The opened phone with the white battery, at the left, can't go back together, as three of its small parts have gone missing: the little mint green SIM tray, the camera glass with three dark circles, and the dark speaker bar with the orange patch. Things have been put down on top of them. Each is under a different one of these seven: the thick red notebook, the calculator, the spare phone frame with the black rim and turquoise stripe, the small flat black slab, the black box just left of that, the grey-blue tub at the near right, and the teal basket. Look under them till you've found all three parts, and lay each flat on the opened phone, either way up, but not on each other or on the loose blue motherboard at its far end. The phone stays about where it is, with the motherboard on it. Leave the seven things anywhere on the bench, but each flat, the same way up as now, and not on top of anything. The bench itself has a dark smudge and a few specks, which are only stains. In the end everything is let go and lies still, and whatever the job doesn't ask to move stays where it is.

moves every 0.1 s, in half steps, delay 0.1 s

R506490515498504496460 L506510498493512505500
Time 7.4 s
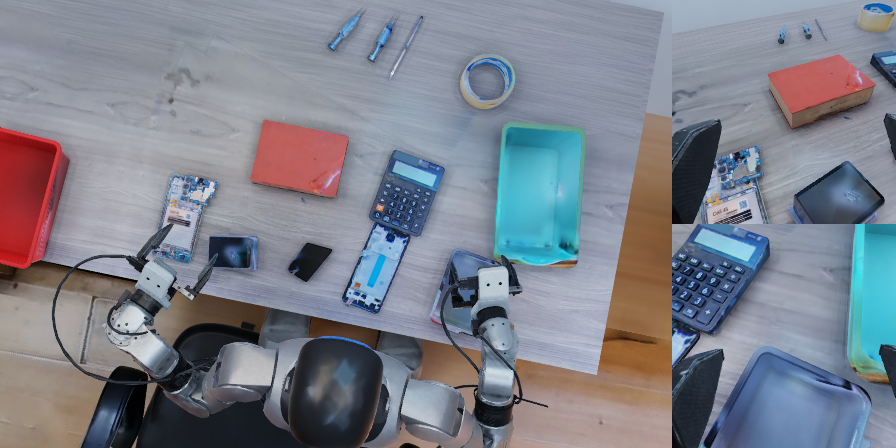C586 R559851260493561579600500508082e557832186 L438830270555527579582502443082e438840204

R513482529499508494460 L511520495487526510500
R528482560494516487472 L520536491478546520500
R540490581491522480491 L526546489474558525500e438448503
R544506590486526478500e521498624 L529552485474566531500e433438507
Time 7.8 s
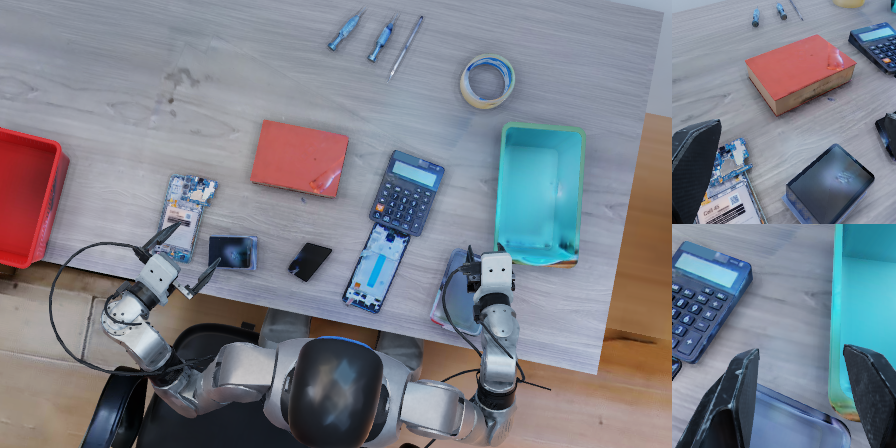C586 R563847269502560580600494502043e559834196 L440834269565538566571502429082e433836205

R545522583482528479500e513486605 L530552485476568530500
R529530551485518487500 L532550488483568531500
R513532525491508493500 L529550485484568533500
R502520506 L526552484487568536500
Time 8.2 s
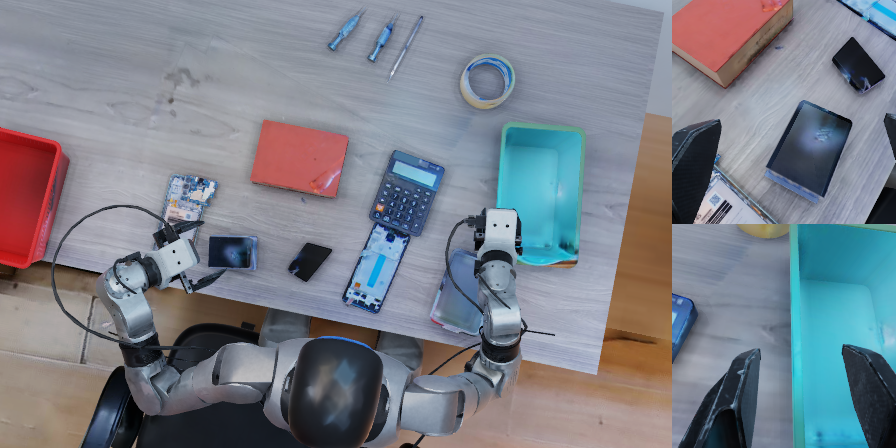C586 R568849282518565574598484490042e561833213 L445844267575560530536501407082e423826209

R504504505 L524554485491568539500
R503496503 L518546490496550530500
R503494503 L510538493498534520500
R502494504e513490499 L503522497500516509500e490476513
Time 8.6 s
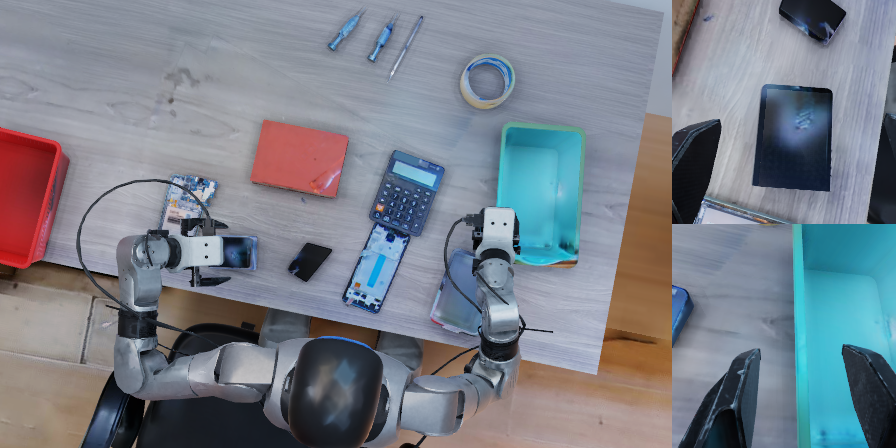C586 R568851282519566573598483490042e562833212 L449853264566575500501499400082e418820216

R502494504e513490499 L499508503502508506500e490476507
R497494503 L500496504
R495496504 L501492508506498498500
R500496504 L499492507
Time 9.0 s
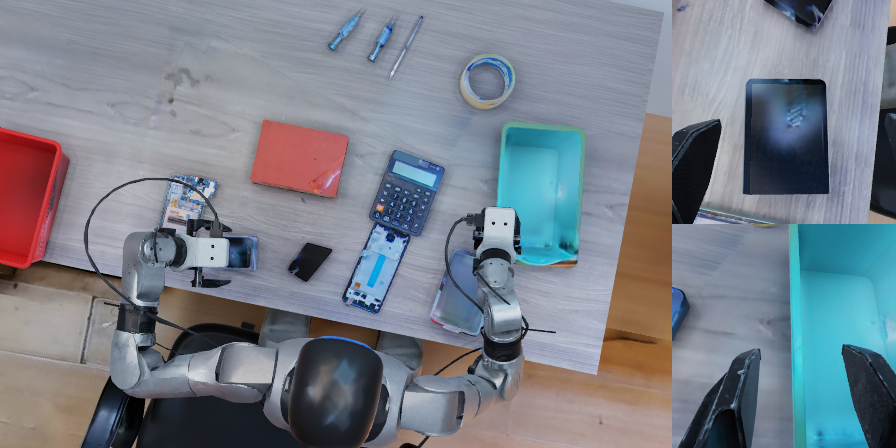C586 R569851282520565573598482490042e563832212 L449855263563577495496497400082e417817217

R502494504 L500490509
R502494504 L500490509
R502494504 L500490509
R502494504 L500490509
R499494503 L500490509
R499494503 L500490509
R501494502 L500490509
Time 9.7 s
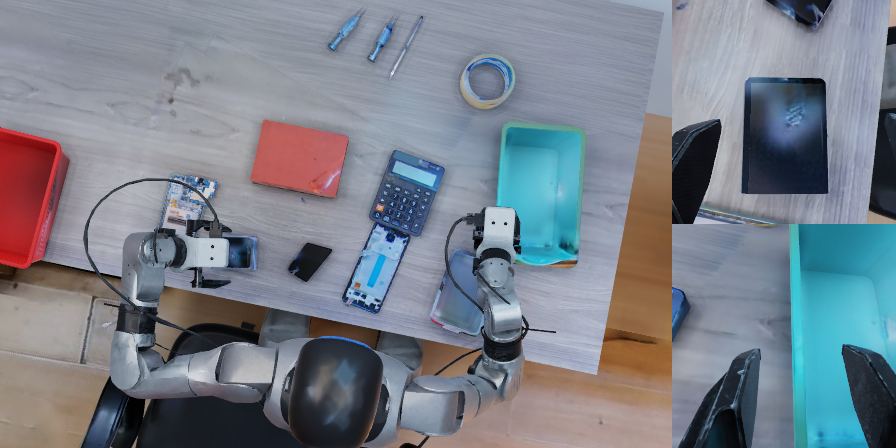C586 R569851282520565573598482490042e563832212 L449856263563577495496497400082e417817217

R499494503 L501492506
R499494503 L500494504
R499494503 L501496502
R499494503
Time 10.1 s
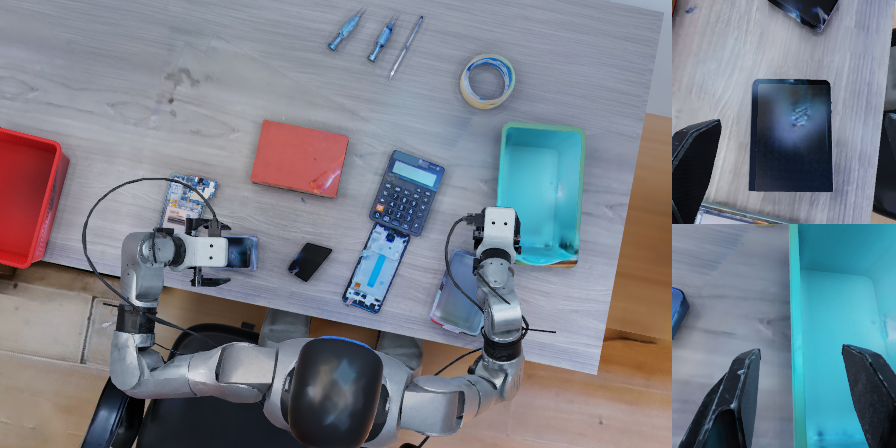C586 R569851282520565573598482490042e563832212 L449855263564577497497499400082e417817217

R499494503
R499494503
R499494503
R505508502 L502516504
R512524502 L503532507500502500500
R514550503 L501560506
R516566502 L497578499e504510514
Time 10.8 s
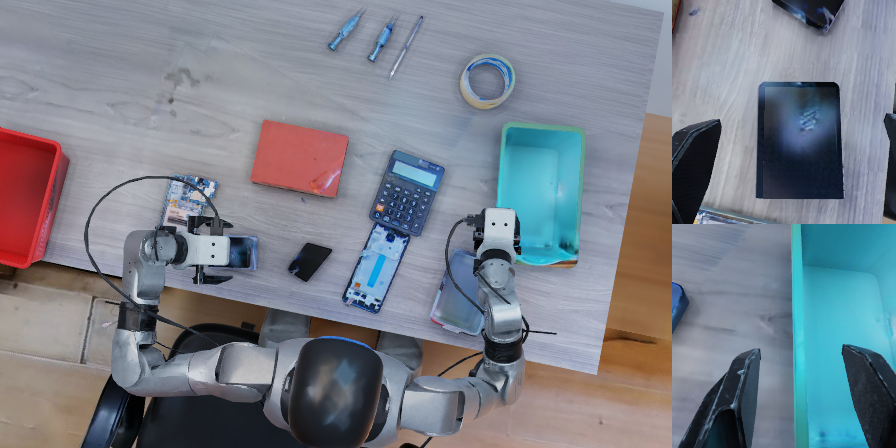C586 R569854282519565573598483491042e563832210 L450857265564577498496500400082e417818218

R512556503 L498572494e500500511
R511540504 L497556493
R504518505502498499460 L502530495497500499461
R503508503502498499460 L501514497498500501461
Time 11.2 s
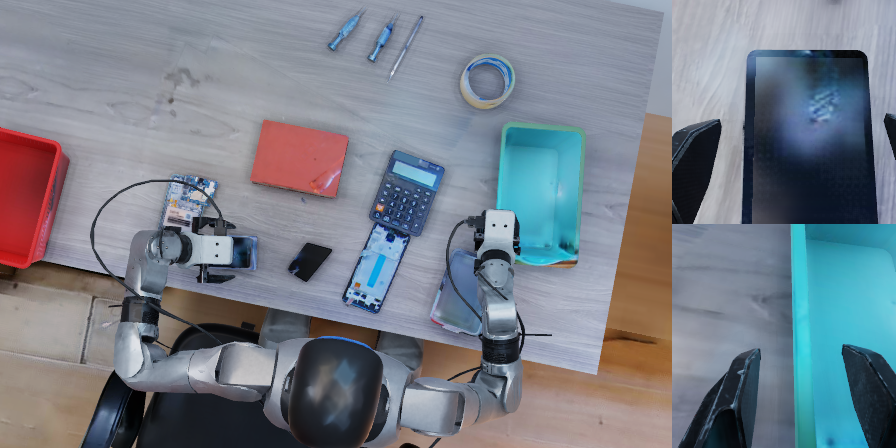C586 R571863282519565573598483490035e563833206 L449867265564577497496500400076e418819220

R503502501500498500472 L498508496498502501475
R504500500501500497492 L499506498500502500489
L498506496500500500488
L499506498498500501488
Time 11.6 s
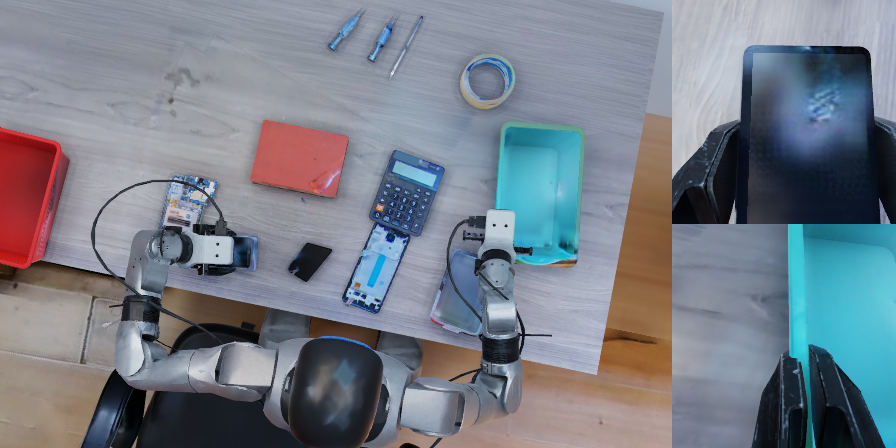C586 R571863282518565574598483491002e563833206 L449868265564577496495500400056e418820220

L499506498
R502500506 L499484498
R505498511 L499460498
R510486518 L491436519500482500490e482444499
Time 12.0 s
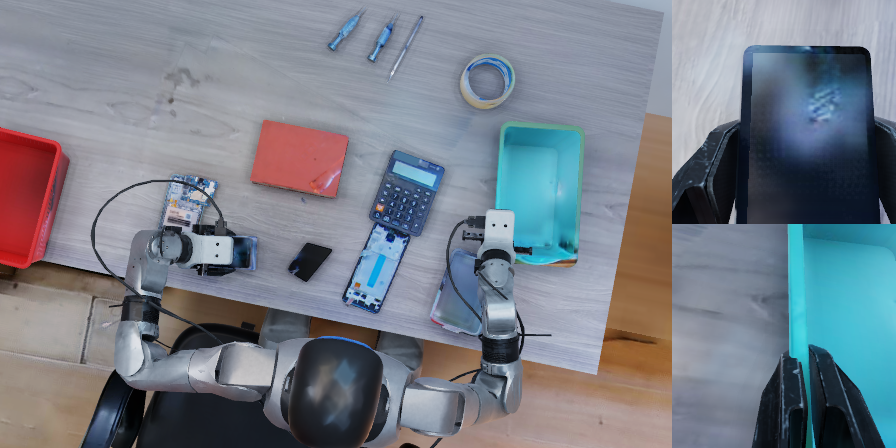C586 R571863282518565574598483491002e563833206 L449867264563577496495499400056e417818220

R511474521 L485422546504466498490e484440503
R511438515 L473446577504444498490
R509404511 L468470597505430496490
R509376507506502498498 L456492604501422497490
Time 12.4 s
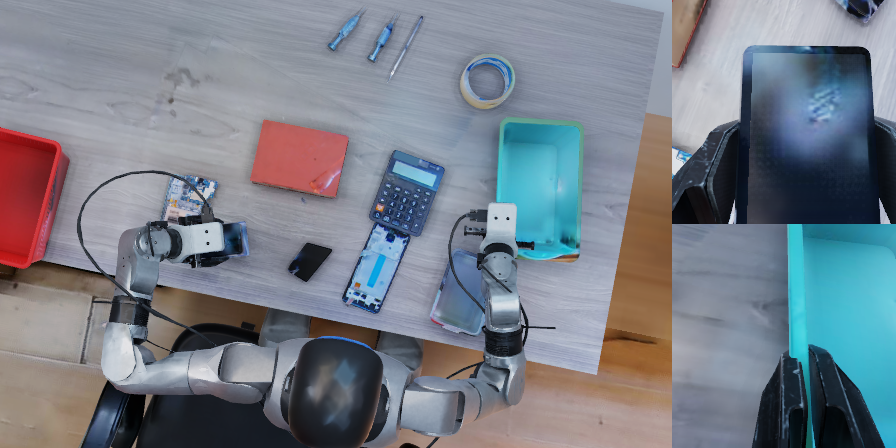C586 R571861283517569570598484493002e564831211 L446857272563577510517499401056e415811221

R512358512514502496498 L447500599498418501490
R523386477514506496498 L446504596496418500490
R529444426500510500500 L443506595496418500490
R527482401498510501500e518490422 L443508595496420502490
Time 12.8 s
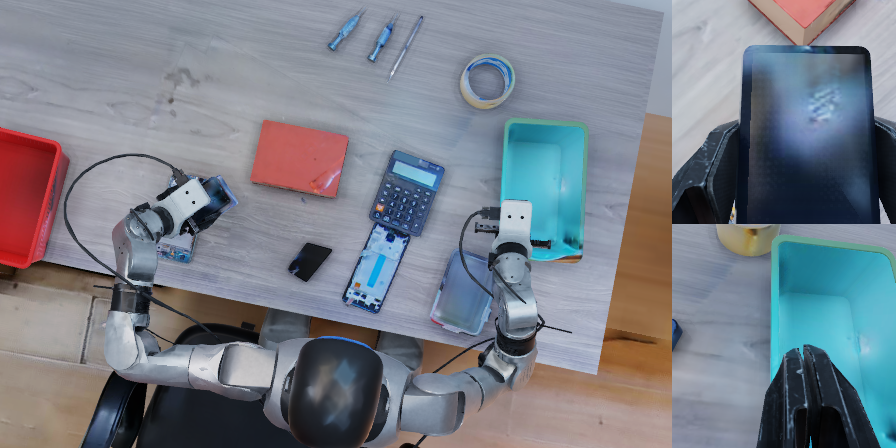C586 R574841282520565574598482489000e566828215 L438856290552576539560500420056e416813227

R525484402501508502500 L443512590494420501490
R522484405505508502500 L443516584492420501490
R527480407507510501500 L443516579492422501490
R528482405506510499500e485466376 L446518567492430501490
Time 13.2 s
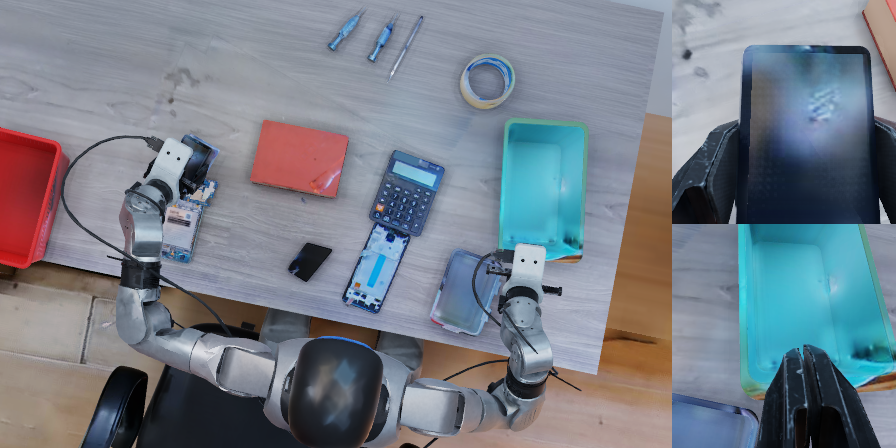C586 R579841263524567570597482484000e568826199 L430855308529576559590500456056e420816237

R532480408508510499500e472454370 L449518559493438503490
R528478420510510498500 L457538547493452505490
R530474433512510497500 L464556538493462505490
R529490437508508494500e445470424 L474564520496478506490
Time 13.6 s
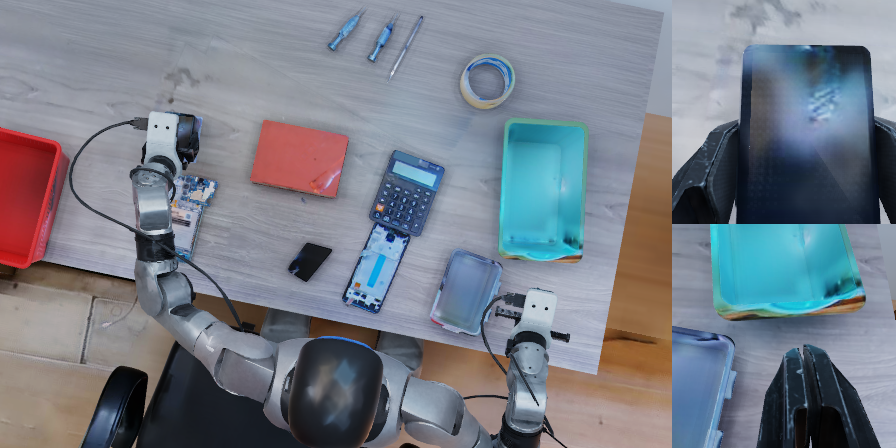C586 R583841245527567569596484478000e562820178 L425860318509578562599497489056e427820247

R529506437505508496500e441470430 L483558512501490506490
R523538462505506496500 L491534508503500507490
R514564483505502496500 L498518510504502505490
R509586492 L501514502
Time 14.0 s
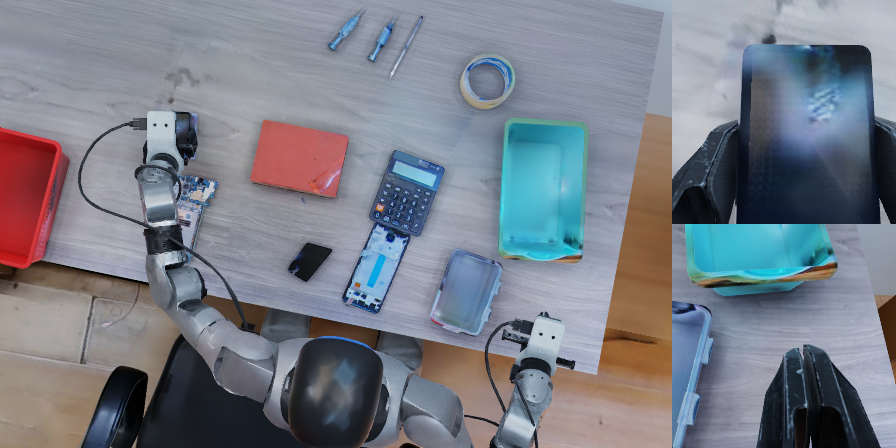C586 R586844237531564570595484473000e553817167 L422868321504577564600498496056e431823249

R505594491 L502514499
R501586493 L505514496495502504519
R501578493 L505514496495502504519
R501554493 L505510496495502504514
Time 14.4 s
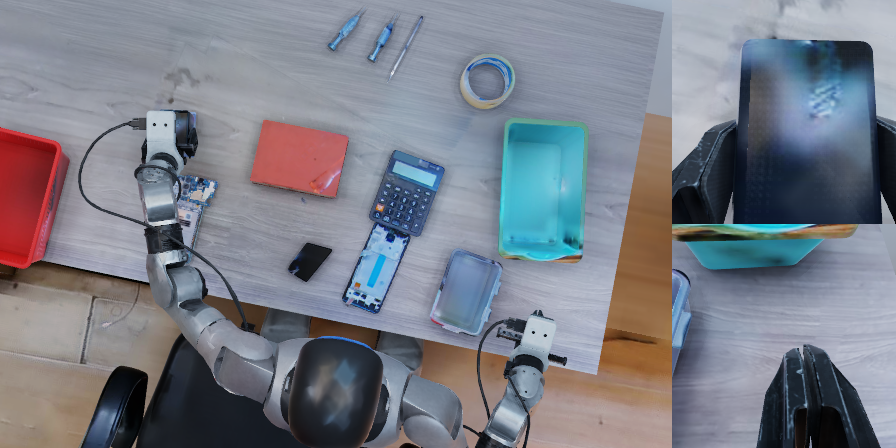C586 R587858237532563571595483473000e548822167 L422869320503577563600498497066e431823250

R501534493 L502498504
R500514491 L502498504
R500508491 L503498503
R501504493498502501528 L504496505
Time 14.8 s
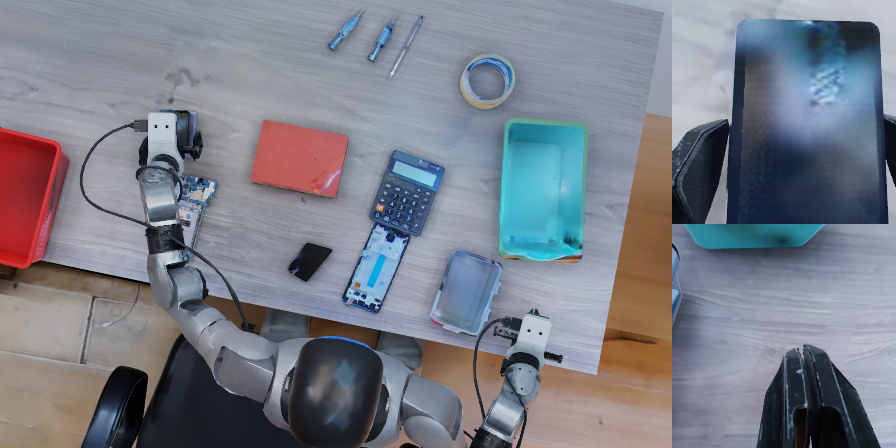C586 R587863237532564570595482473000e547824168 L422870320503578562600499497074e431823249

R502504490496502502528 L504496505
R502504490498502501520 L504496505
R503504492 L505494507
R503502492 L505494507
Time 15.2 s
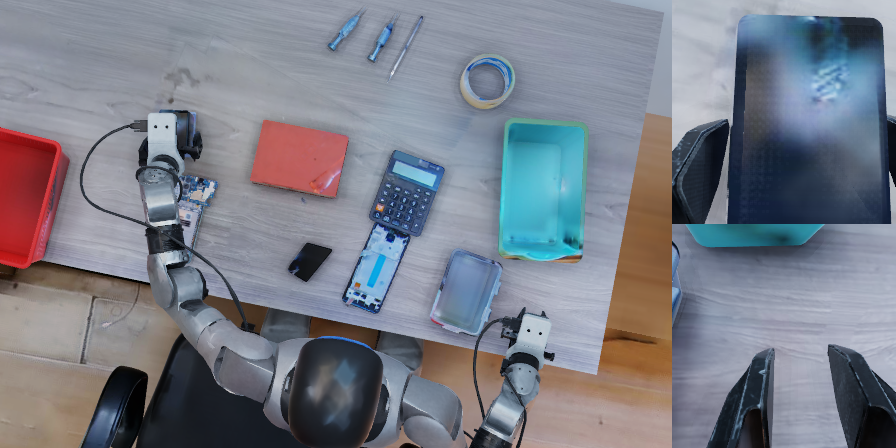C586 R587863237531564570595482473027e547824168 L422870320503578562600499497074e431823249

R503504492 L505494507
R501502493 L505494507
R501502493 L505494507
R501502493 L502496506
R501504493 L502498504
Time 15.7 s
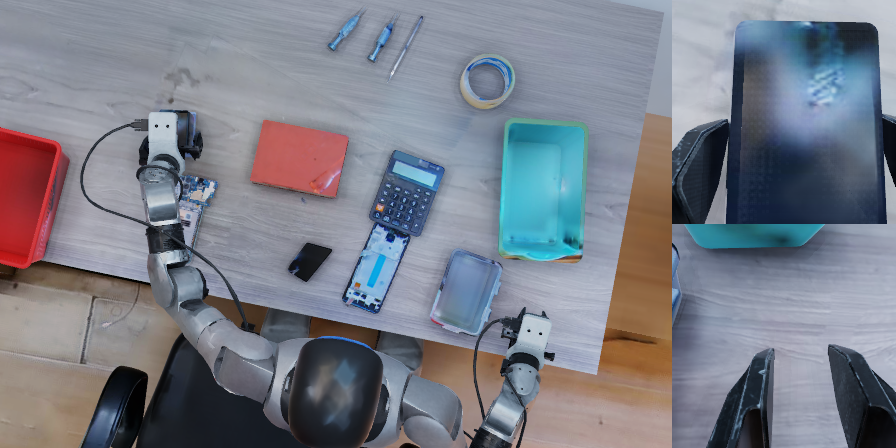C586 R587864237532563571595482473027e547824168 L422870320502578562600500496074e431823250

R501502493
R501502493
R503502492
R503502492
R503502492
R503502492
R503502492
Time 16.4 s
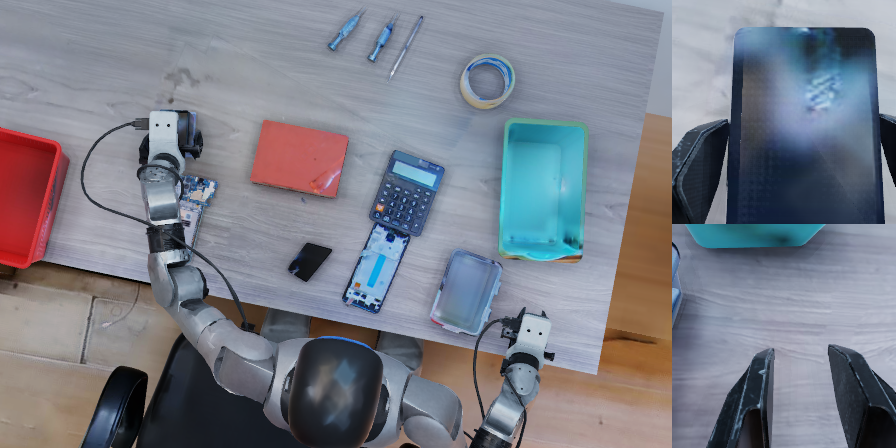C586 R587864237531564571595483473027e547824168 L422870320502578562600501496074e431823250

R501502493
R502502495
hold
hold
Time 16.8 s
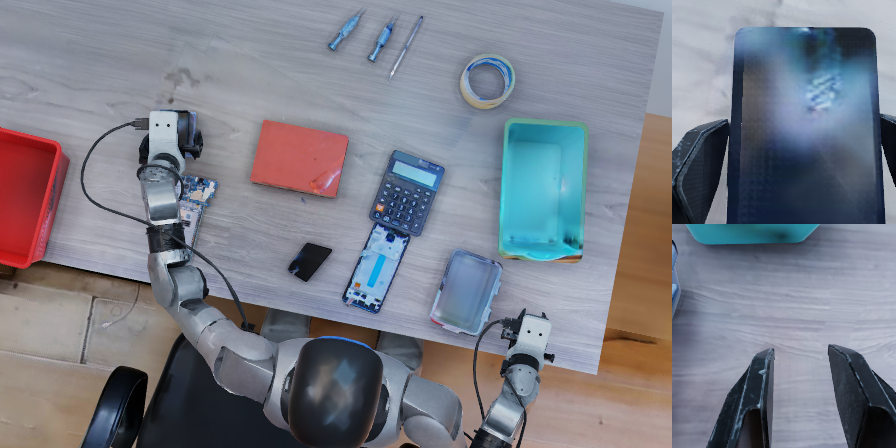C586 R587864236532564570595482473027e547823168 L422870320502578562600501496074e431823250

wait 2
R501476497498502501515 L502476499
R502452499498502501515 L502452499
R496416511500500500509 L504414498
R493396518 L504390498502502499500
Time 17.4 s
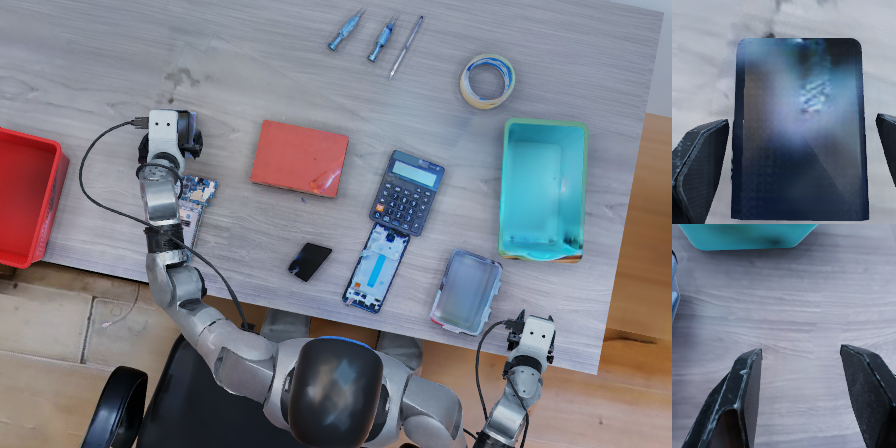C586 R587859235533565569594482472041e549822168 L422865320502578562600501495074e430822249

R479422566500492500500 L539416459497516499500
R467458608499488503500 L575456422493530499500
R456492635497486503500 L606484397493540499500
R451516628491486504500 L612484397496542500500
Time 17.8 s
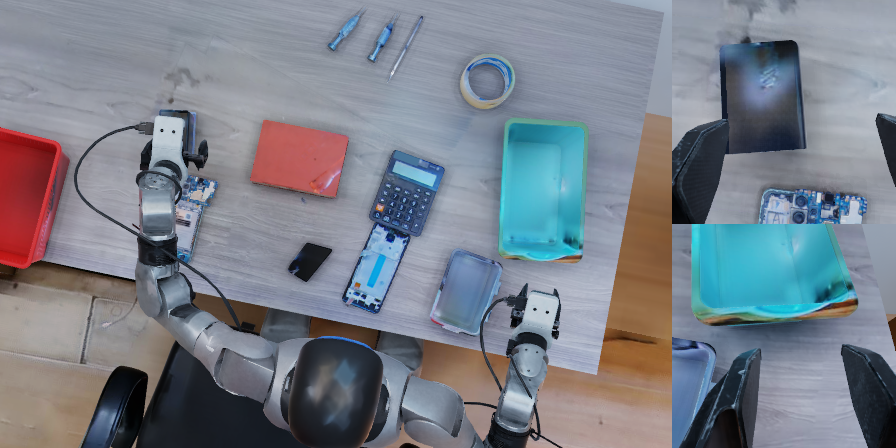C586 R584845251530561574595481477041e559824179 L429855312508581559599501485074e426820246

R453524627488486503500e546514641 L615492393496544500500
R456526628487486501500e533498636 L609496389494544502500
R456528630488486503500 L614500385492546501500
R457530632490486502500 L618500385491548500500
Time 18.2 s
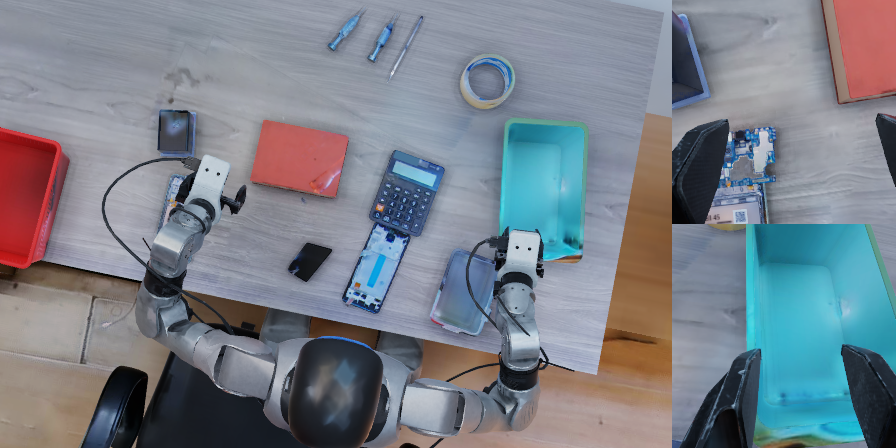C586 R576845276522562575597483486041e567828203 L448855294521583552592501461074e424824238

R473534588491492500500 L619504383491548500500
R488538542494496496500 L618508381490546502500
R498524512 L617512377490546502500e465380515
R500502511 L616518375487542501500
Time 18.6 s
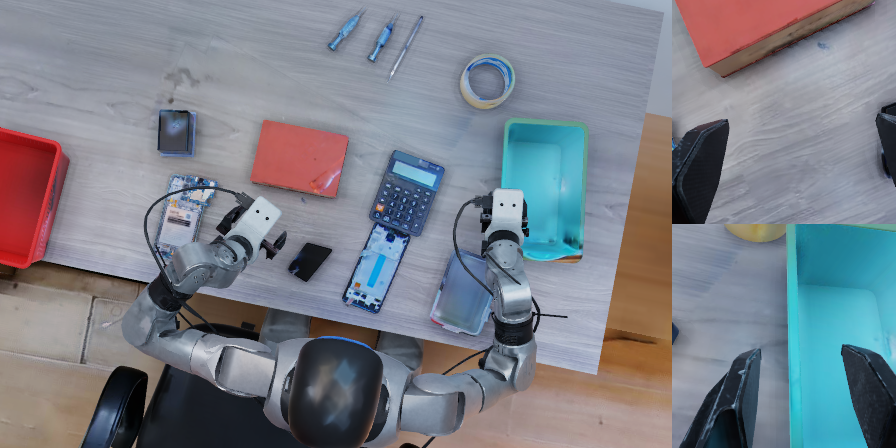C586 R572851289518566573598483491041e567827217 L466854276530585543577505437074e421819236

R500492509 L598548394484530494500
R499490507 L558580412480516498500
R499490507 L516586443482506504500
R499490507 L500556480495502504500
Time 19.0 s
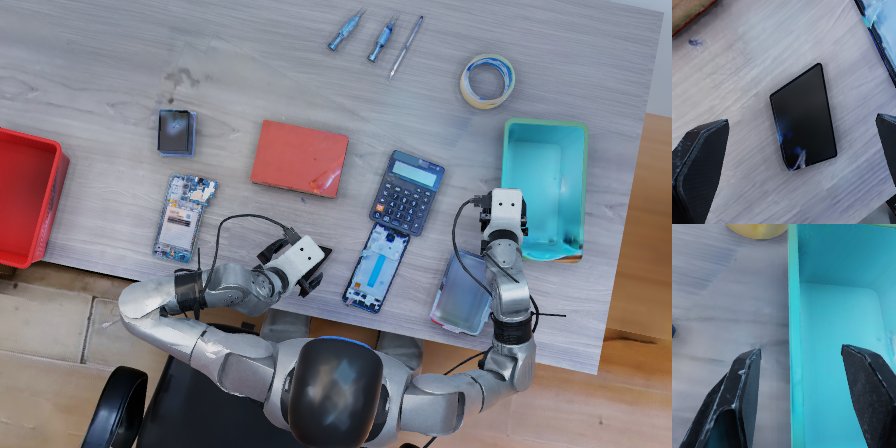C586 R572852289518566573598483492041e567827216 L482861261540586532564499423074e421811242

R500488509 L490530498
R500488509 L495516498
R500490509 L497506497
R499490507 L498506494
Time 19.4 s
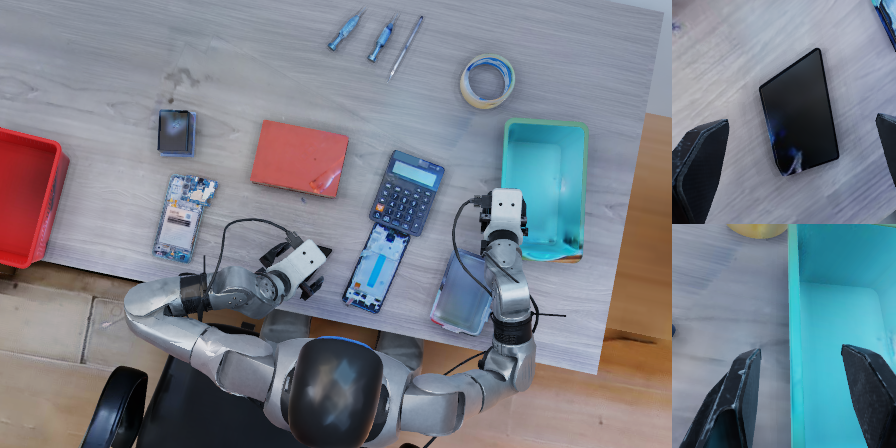C586 R572852289518566573598483492041e567827216 L482865260538586532564500423074e422815242

R500488509 L498506494
R500488509 L498506494
R500488509 L498506494
R500488509 L498506494
R500488509 L498506494
R500488509 L498506494
R499490507 L498504494
R500492504 L498504494
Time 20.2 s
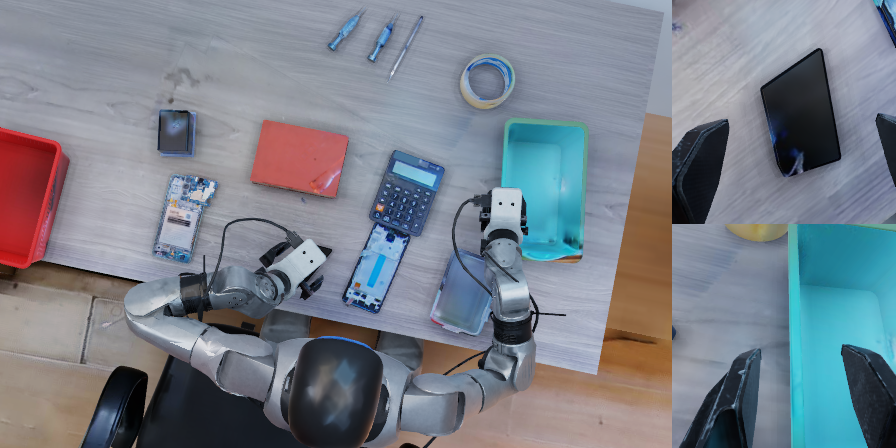C586 R572852290518565573598483492041e567827217 L482865261538586533564501423074e422815242

R501494502 L497504493
R501496502 L497506493
R501496502 L498504494
R501496502 L498504494
R501496502 L498504494
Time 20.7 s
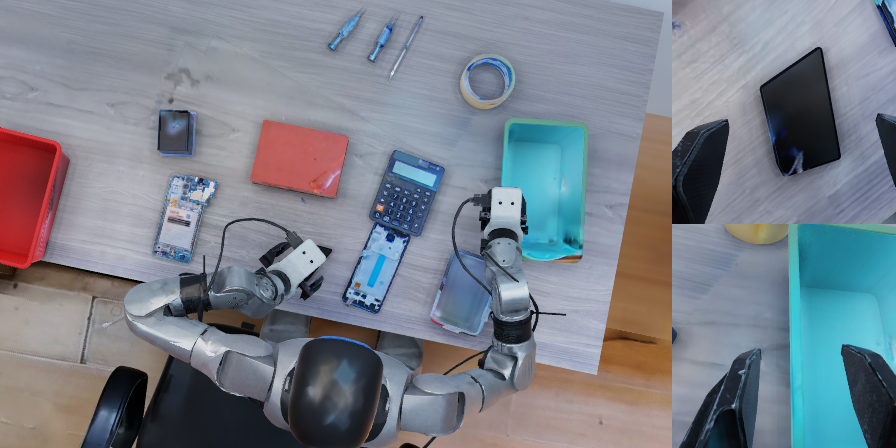C586 R572851290518565574598482492041e567827217 L482865261538587532564500423074e422815242

R501496502 L498504494
L498504494
L498504494
L498504494
L498504494
R504514498 L499522492496504502500
R510526498500498500500 L500540491496508502500
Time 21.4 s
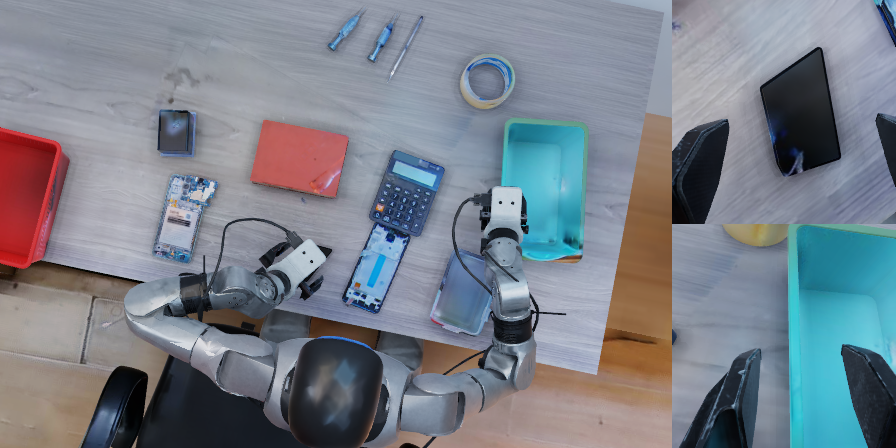C586 R572851290518565574598482492041e567827217 L482866260538587532564500423074e422815241

R513550499 L498546496499506503500
R514566498 L497540499
R508560499 L496530500
R504544500 L497524497
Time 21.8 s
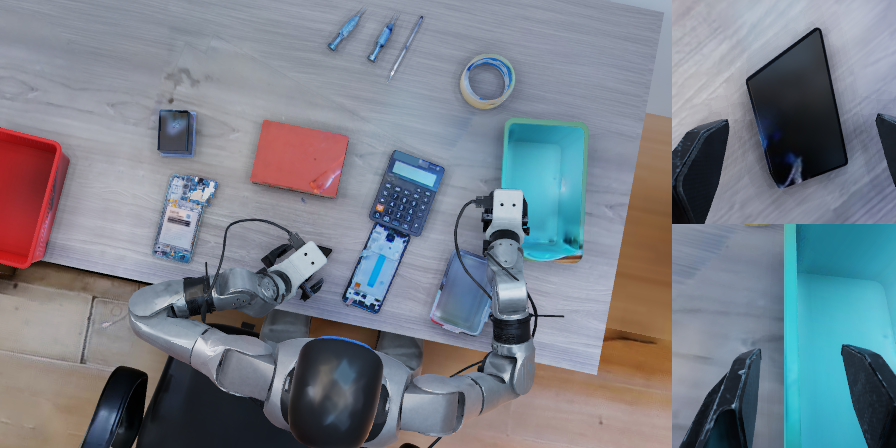C586 R574859290518565574598482492041e566828214 L482872259539587530561500421074e423819240

R500524500 L499516498
R500512500 L501510497
R497506499499498503460 L501506497499500498460
R497506499499498503460 L501504497499500498460
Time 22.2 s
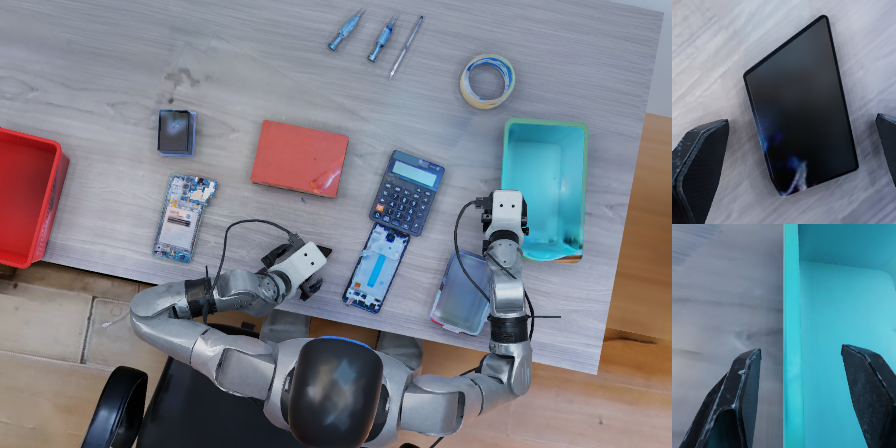C586 R575863290518565574598482492035e566829214 L482875260538587530561500421067e423820239

R497504499501498502472 L501504497500500500473
R499502498500500500492 L498504496498500501484
L498504496498500501484
L498504496498500501484
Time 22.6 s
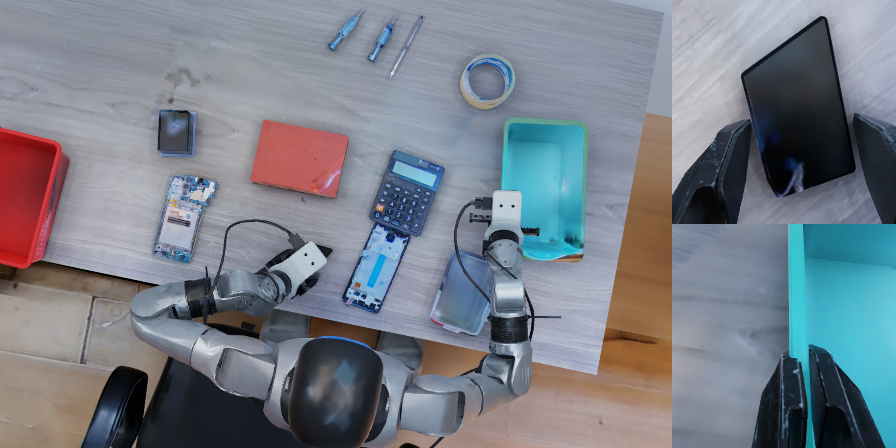C586 R574863290516565574598483493002e566829214 L482875260539587530561500421050e423820239

L498504496
R502500504 L498484496
R504498509 L499464498
R507492517 L501452497
R510488522 L507452497
R508456518 L505470496
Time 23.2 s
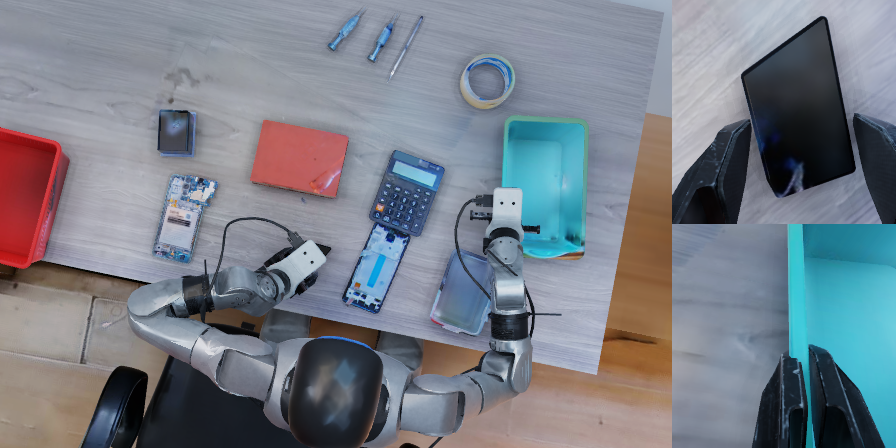C586 R574863291516566573598483493002e566829215 L481870260538587530561501421050e422818241

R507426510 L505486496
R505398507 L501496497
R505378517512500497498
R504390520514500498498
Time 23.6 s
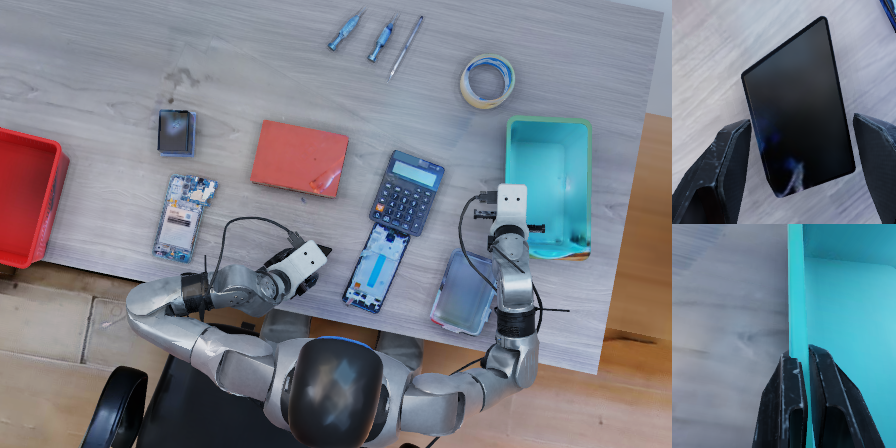C586 R575856291516570570598483494002e568825218 L482867260538588530561500421050e422816242

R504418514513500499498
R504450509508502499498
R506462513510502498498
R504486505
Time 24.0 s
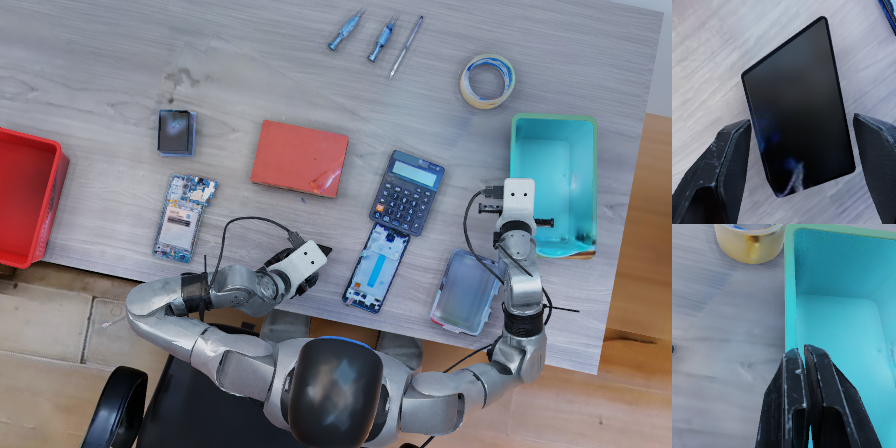C586 R575843293517566574598482493000e569822221 L482867260538587530561500421050e422816242

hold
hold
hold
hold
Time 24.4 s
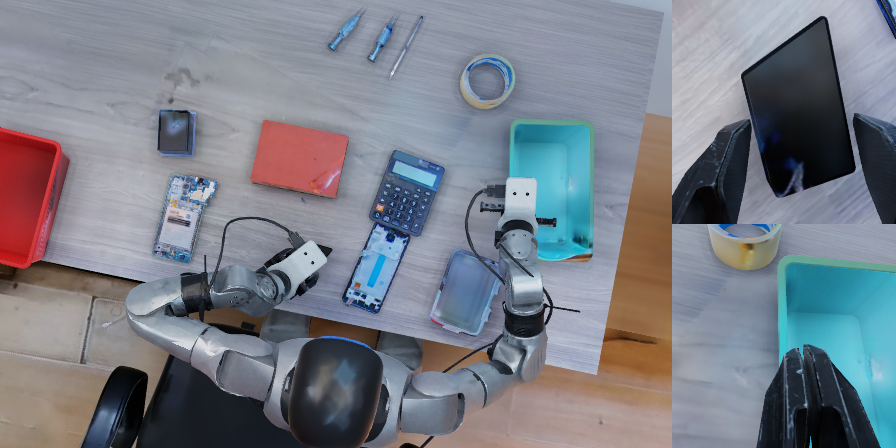C586 R576842293518565574598482493000e569821222 L482867260538587530561500421050e422815241

R499508498493500503540 L479500516
R500518496486500502540 L456502530500498500490
R504534489472502501532 L430504555
R504548485466502502512 L425500568506496498490
R505554482461502502500 L427500569507496497490
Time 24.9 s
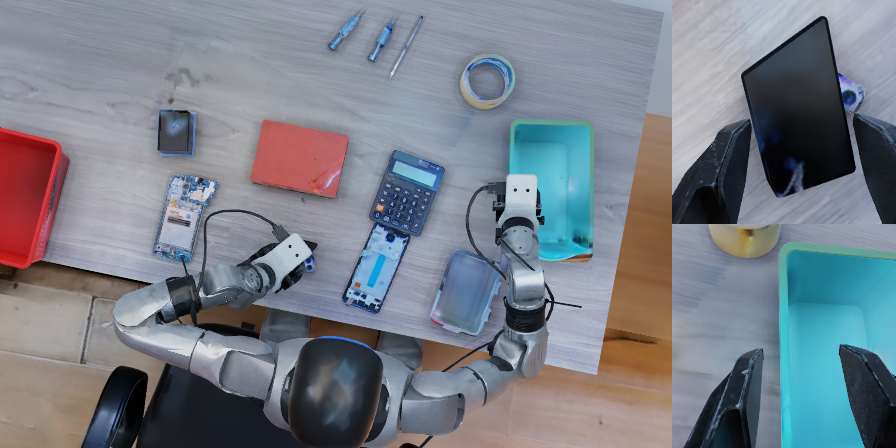C586 R576845293517571568598482494040e569820224 L473868263537589527562498422050e419808238

R506558480461502502500 L437500565507496497490
R509564485471502499500 L459516551507498497490
R512570488482502499500e502498499 L468534538
R512572497493500499500e502506488 L483534521
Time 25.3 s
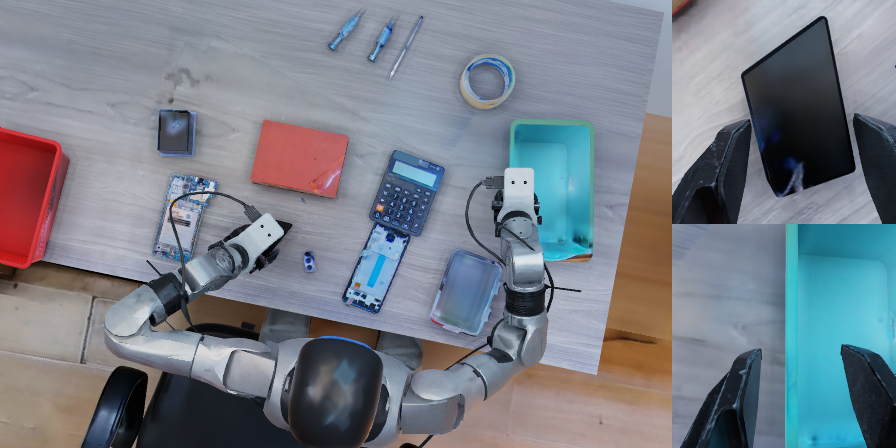C586 R577854290517583553598482496041e569818228 L464870271538587530563498423050e417802235

R508572499 L487526510
R504558500 L492512506
R505542502 L496506506
R505522502501500497460 L494502507501500502515
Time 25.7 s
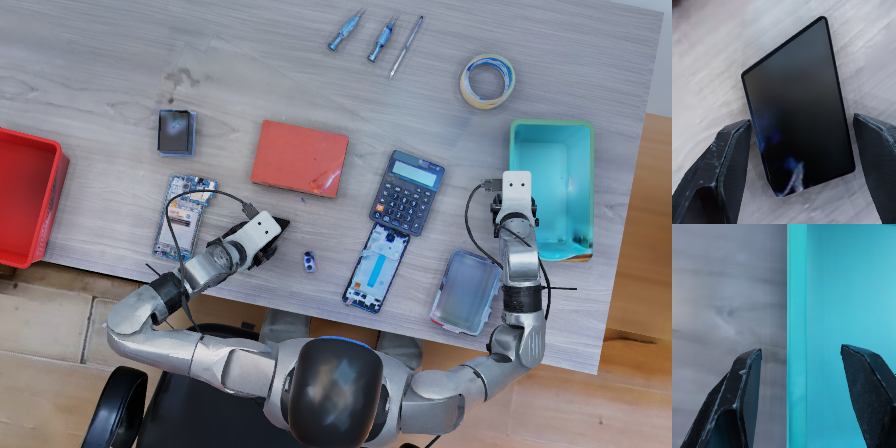C586 R578865290516584552598483497041e568820226 L462874272538587530563499423050e417805235

R503510501501500497460 L494502507501498502515
R500504500500500500473 L493502505501498502512
R498502501500500500492 L493504503
L494504502
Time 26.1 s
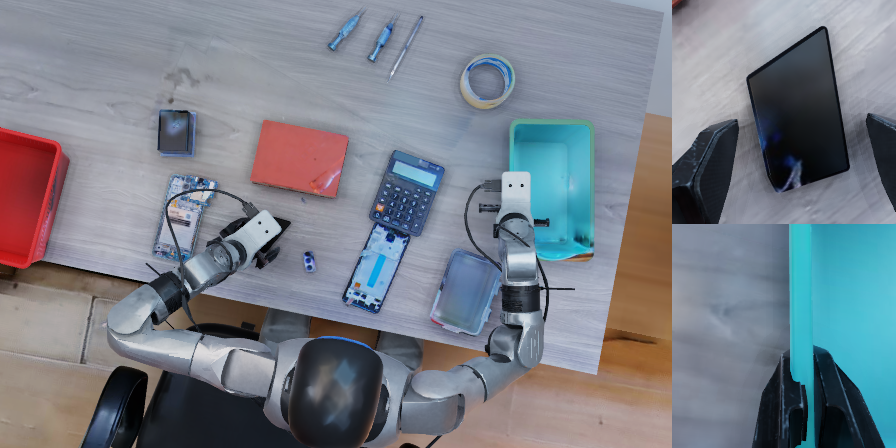C586 R578867290516584552598483497002e568820226 L463874273539587530563499422064e417805235

L493502505
L495502504
L494502502
L494502502
L494502502
L494504502
L494504502
L494502502
L494502502
L494502502
L494502502
L494502502
L494502502
L496502502
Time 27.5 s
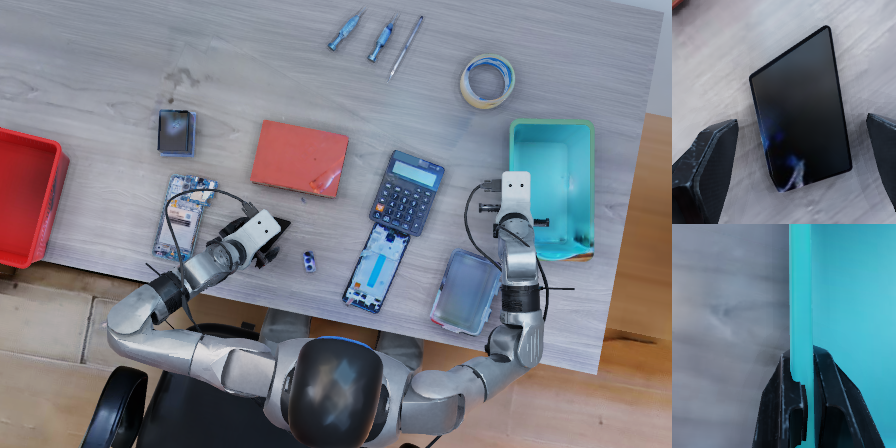C586 R578867290517584552598483497002e568820226 L462874273538587531564499423064e417805235

hold
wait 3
R502492499
R502482499
R502466499
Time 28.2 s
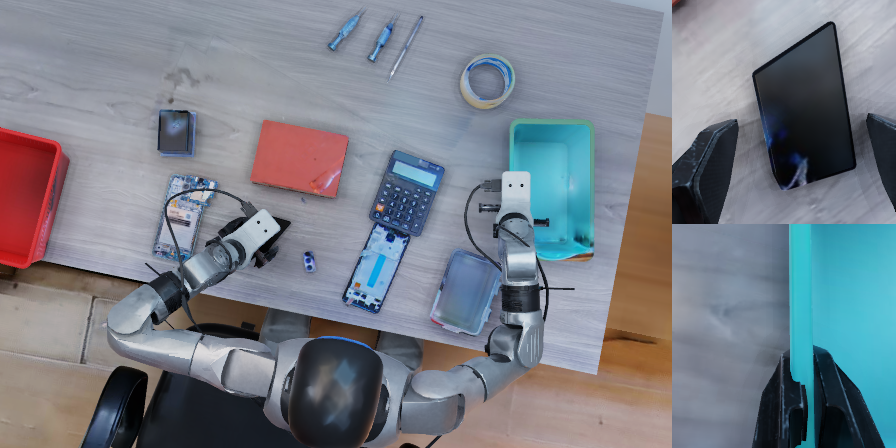C586 R578867290517584552598483497002e568820226 L462874273538587531564499423064e417805235

R502450499
R504446505
R506446515507500497498
R507454521511500495498
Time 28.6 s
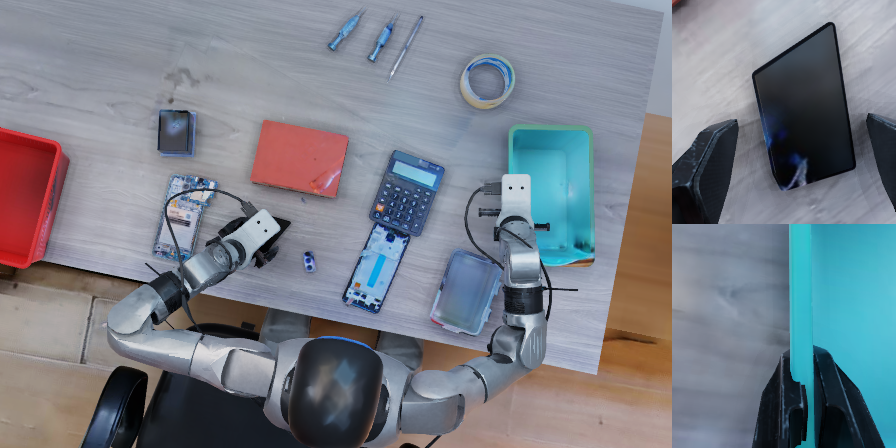C586 R577864287515587547599484498002e569819226 L462874273538587531564499423064e417805235

R508464518509500496498
R509470516509500496498
R507472517510500498498
R508472518510500498498
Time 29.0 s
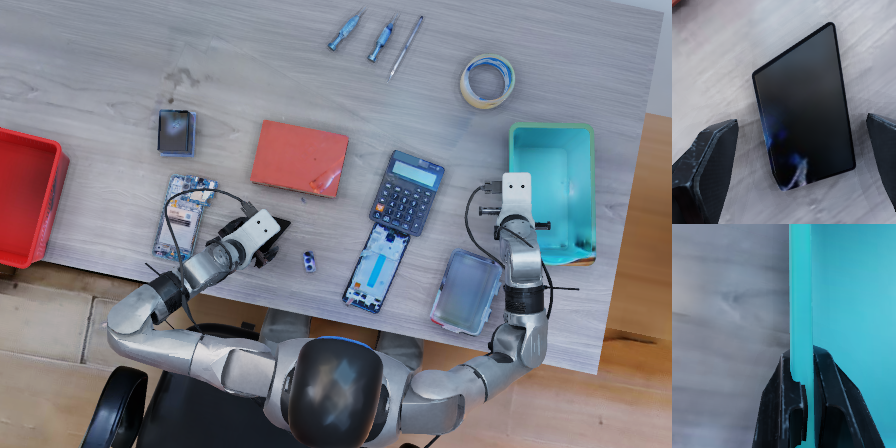C586 R577862287516587547599484498002e569818226 L462874273538587531564499423064e417805235

R508472518510500498498
R508472518509500496498
R510472518511500495498
R510472518511500495498
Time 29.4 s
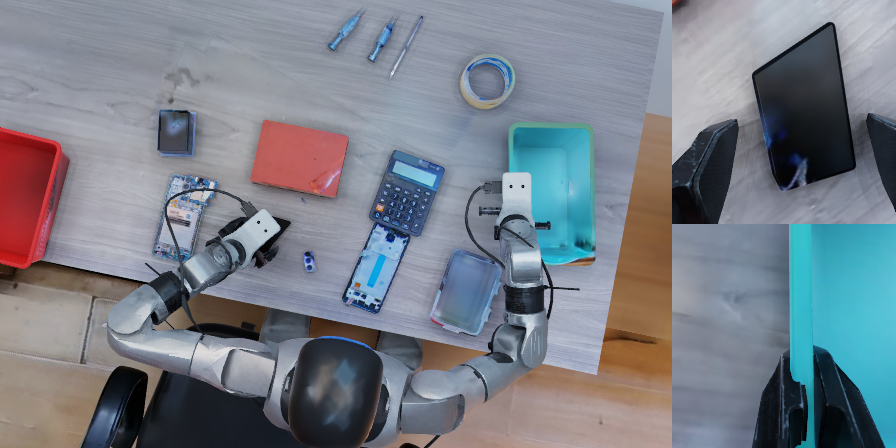C586 R577862287515587548599484498002e569818226 L462874273538587531564499423064e417805235

R510472518509500496498
R510472518509500496498
R509472516509500496498
R509474516509500496498
R509474516509500496498
R515462515509500496498
R522450516509500496498
R553446501509506496498
R577450486510512498498
R586460462509516496498
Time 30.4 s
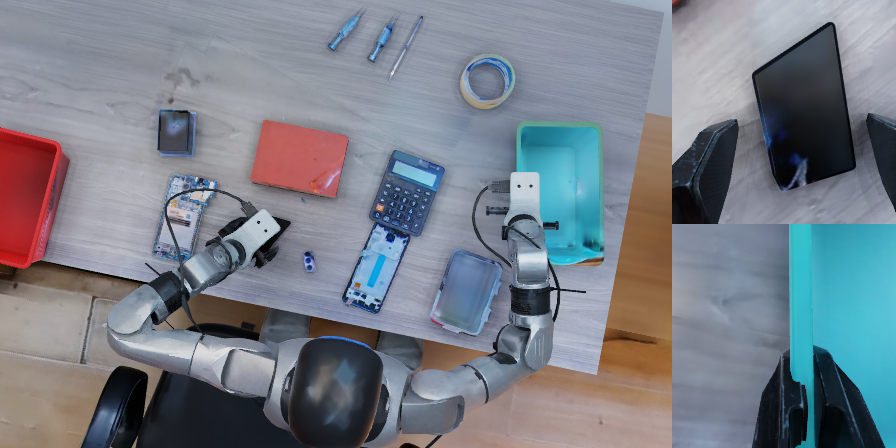C586 R582859286516586548599484496002e571816225 L462874273538587531564499423064e417805235

R581466450509516496498
R546468436512512497498
R522466431514510498498
R503464431516506497498
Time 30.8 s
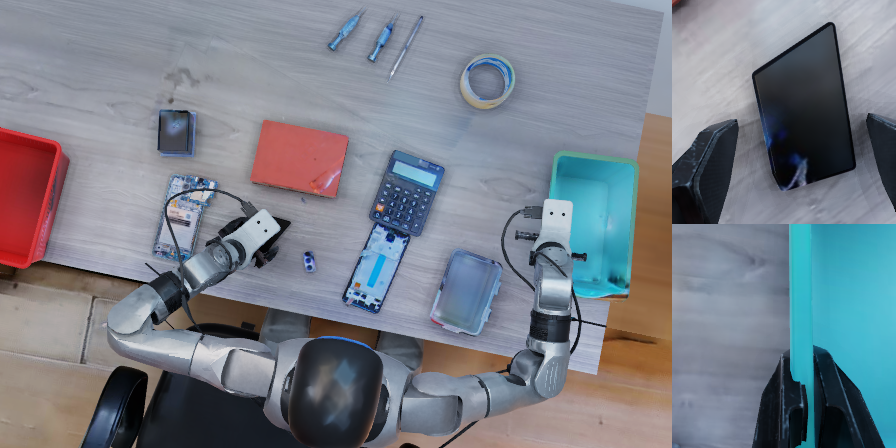C586 R593859272521588543598483486002e575813214 L462874273538587531564499423064e417805235

R496460432517506495498
R495460433517506493498
R493460433517506493498
R491468434515504494498
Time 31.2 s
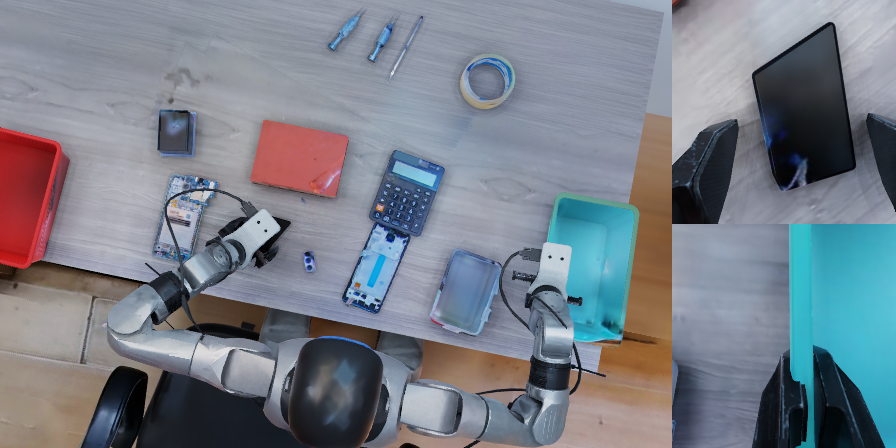C586 R591860254523588543597484481002e574815196 L462874273538587531564499423064e417805235

R492474432514504492498
R499496459514502492498
R505518487513500490498
R511526510511498491498
